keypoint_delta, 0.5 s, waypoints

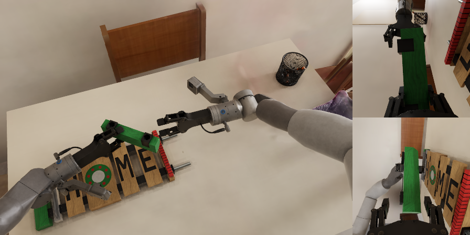R -39 665 380, -96 5 -26, 3 100 7, 64. L -157 684 367, 79 0 61, 4 100 -5, 40. Camera 811, 0 85 53, 100 0 0

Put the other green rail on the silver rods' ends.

R497508499499501508497492503 L511497503503459497507539492
